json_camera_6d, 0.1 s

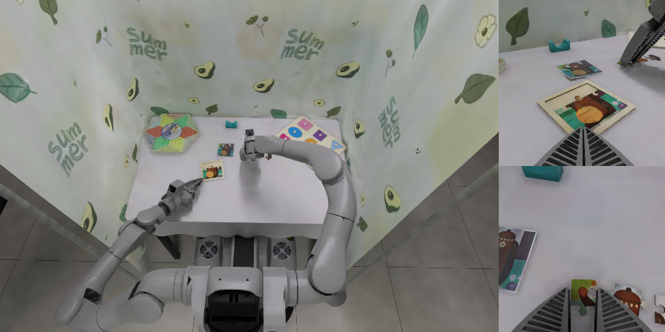R 0 -54 1419, -5 5 100, 99 -11 6, 27. L -224 69 1340, 48 -42 77, 85 43 -29, 0. Camera 1177, -1 -55 -84
{"right": {"position": [0.000, -0.054, 1.419], "rotation": [-0.117, -0.992, 0.046, 0.992, -0.114, 0.060], "gripper": 0.027}, "left": {"position": [-0.224, 0.069, 1.340], "rotation": [0.208, -0.796, -0.568, 0.854, 0.431, -0.292], "gripper": 0.000}}

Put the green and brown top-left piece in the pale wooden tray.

{"right": {"position": [0.000, -0.053, 1.419], "rotation": [-0.115, -0.992, 0.046, 0.992, -0.112, 0.058], "gripper": 0.023}, "left": {"position": [-0.224, 0.069, 1.340], "rotation": [0.208, -0.796, -0.568, 0.854, 0.431, -0.292], "gripper": 0.000}}
